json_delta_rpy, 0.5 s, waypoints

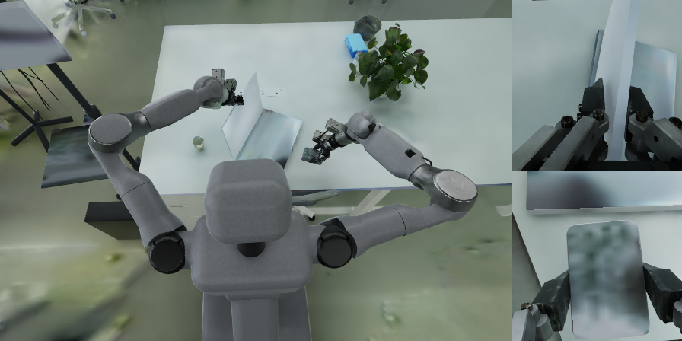R 450 -278 128, 13 40 -90, 95 -31 0, 60. L 661 22 238, 48 -36 -80, -25 -93 27, 12. Camera -164 -6 1192, 46 -2 -89, -4 -100 0

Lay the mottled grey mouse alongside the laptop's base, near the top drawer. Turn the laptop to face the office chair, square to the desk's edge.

{"right": {"position": {"x": -0.2, "y": -0.2, "z": -0.2}, "grip": 0.21}, "left": {"position": {"x": -11.3, "y": -27.5, "z": 30.1}, "rotation": {"roll": 5.1, "pitch": -3.0, "yaw": -0.5}, "grip": 0.00}}
